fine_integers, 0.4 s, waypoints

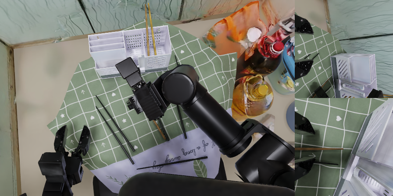R 363 34 35, 26 10 -96, 38 -92 0, 19. L 274 231 160, 82 -12 -57, -17 -99 -3, 19. Camera 176 35 908, 21 -3 -98, -16 -99 0
36333,3408,3465,-30009,-5929,-4295,1947,27434,23133,15973,27256,-2564,14404,1869

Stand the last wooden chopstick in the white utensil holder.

36812,3092,1450,-30072,-5970,-4285,1722,27430,23133,15967,27258,-2567,14406,1982
